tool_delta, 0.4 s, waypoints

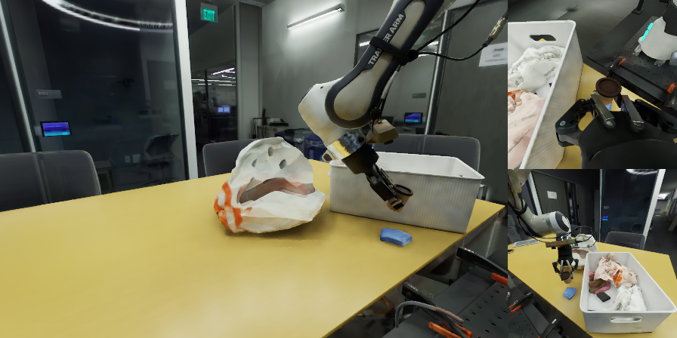R 351 235 579, 64 75 -16, -32 8 -94, 40. Camera 341, 0 25 97, 100 1 0

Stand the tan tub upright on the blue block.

R482507534504530483460
